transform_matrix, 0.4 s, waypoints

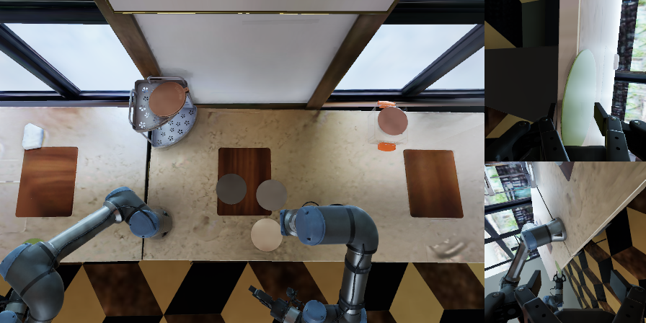R -279 -59 187, 46 80 -40, -42 -20 -88, 88. L -190 997 5, 89 8 -45, 45 5 89, 50. Camera -3 -3 1485, 21 -2 -98, -1 -100 2
right matrix: 0.783 -0.425 0.455 -0.279 -0.571 -0.199 0.796 -0.059 -0.247 -0.883 -0.398 0.187; gripper: 0.088
left matrix: -0.095 0.450 0.888 -0.190 0.996 0.046 0.083 0.997 -0.004 0.892 -0.452 0.005; gripper: 0.050

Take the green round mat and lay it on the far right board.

right matrix: 0.783 -0.425 0.454 -0.279 -0.571 -0.200 0.796 -0.059 -0.247 -0.883 -0.399 0.187
left matrix: -0.095 0.448 0.889 -0.193 0.996 0.043 0.085 0.997 0.000 0.893 -0.450 0.042; gripper: 0.008
